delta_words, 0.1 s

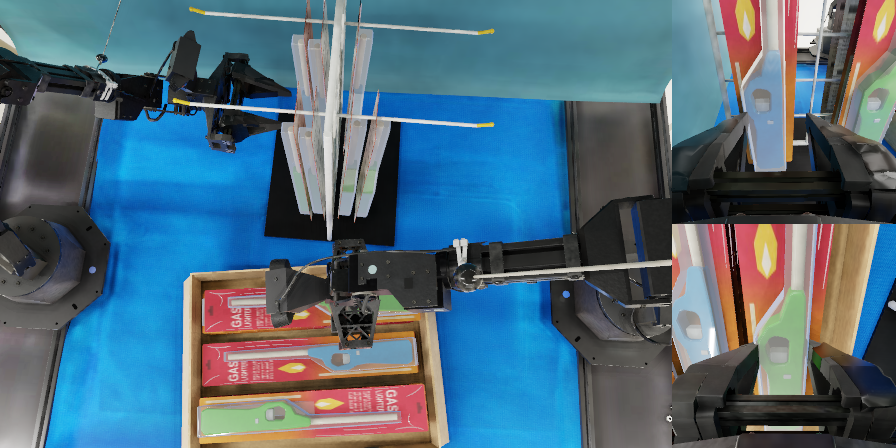R 24 837 106, -7 100 -2, -7 1 100, 36. L -82 763 398, 99 2 -13, -13 -2 -99, 50. Camera 916, 1 96 27, 100 -1 0

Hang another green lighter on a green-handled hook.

R right 11 up 44 away 2 tipnear 4 ccw 1 tipleft 3 close 36 L left 14 up 2 near 30 cw 5 tipleft 8 open 1
